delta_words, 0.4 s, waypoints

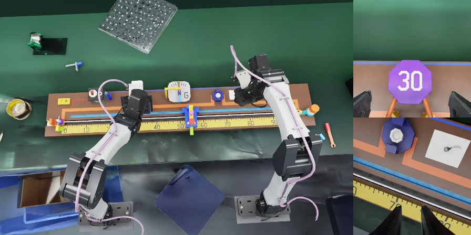R 244 949 339, -23 97 7, 92 19 34, 18. L -159 986 364, -4 71 70, 100 1 5, 68. Camera 1084, 0 96 27, 100 0 0

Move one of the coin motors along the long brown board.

R right 14 down 46 away 58 tipnear 6 cw 16 tipright 12 close 1 L up 1 away 1 tipaway 0 open 1
